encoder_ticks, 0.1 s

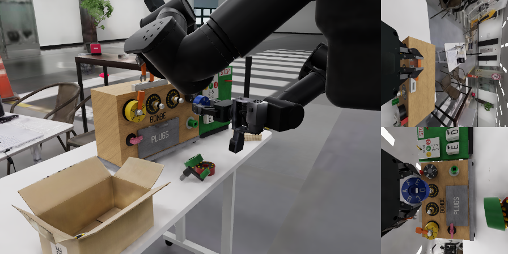R joints -23 -28 78 -90 153 21 72, 441 -71 216, 100 -9 1, 9 100 -1, 66. L joints -48 30 -49 -106 86 38 66, 573 57 368, 83 -10 -55, -10 -99 2, 22. Camera -128 780 500, 55 -76 -33, -81 -58 0
1783,1730,2936,1021,3789,2290,2873,66,1506,2385,1490,837,3023,2484,2801,22

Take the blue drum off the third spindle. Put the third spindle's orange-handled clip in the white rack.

1783,1729,2936,1020,3789,2290,2873,25,1495,2383,1488,854,3016,2491,2788,0
